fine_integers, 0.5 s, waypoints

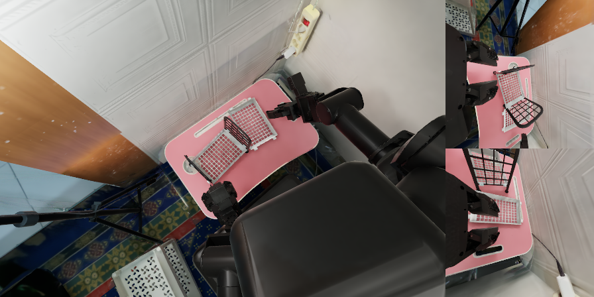R 351 -369 98, 51 16 -84, -12 -96 -26, 30. L 252 26 188, 61 -12 -79, -19 -98 1, 41. Camera 173 48 1153, 18 -14 -97, -65 -76 -1
35072,-36877,9789,-28079,2771,-7534,3000,25234,2640,18803,28956,-2713,9987,4081

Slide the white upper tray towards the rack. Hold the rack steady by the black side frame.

36005,-37143,7594,-28060,3609,-6704,2989,24865,2210,14171,29182,-2774,9536,4003
